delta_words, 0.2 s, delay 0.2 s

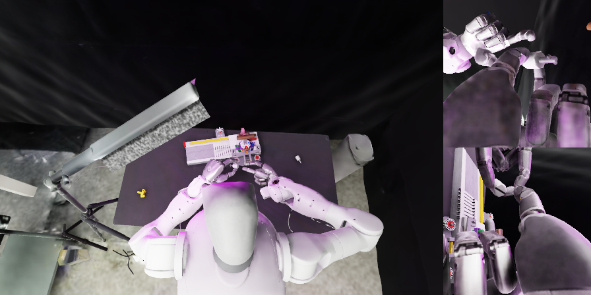R 113 1118 383, -96 17 22, -27 -78 -57, 57, tips -51 -63 200, -49 -132 201, -26 -79 97, -5 -80 91, 14 -85 82. L 65 1125 394, 89 37 28, -4 -54 84, 17, tips -40 89 190, -41 117 192, -22 83 95, -3 85 90, 15 90 78. Camera 1301, -1 91 40, 100 1 0

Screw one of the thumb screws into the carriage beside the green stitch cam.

R right 0 tipaway 0 open 2t500500500i500501500r500500500 L left 3 up 5 away 2 tipnear 9 cw 3 tipright 3 close 17t500500500i500500500m500500500
